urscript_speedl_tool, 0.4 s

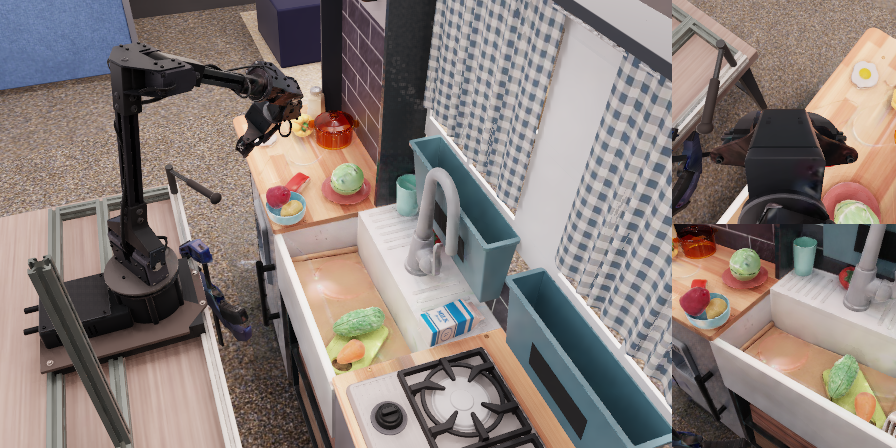R -144 613 878, -47 83 31, 55 0 83, 48. Camera 742, 0 68 74, 100 0 0

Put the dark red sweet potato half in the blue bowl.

speedl(in_tool([-0.001, -0.001, -0.002, 0.00, 0.00, 0.01]), a=5)
rq_move(21)
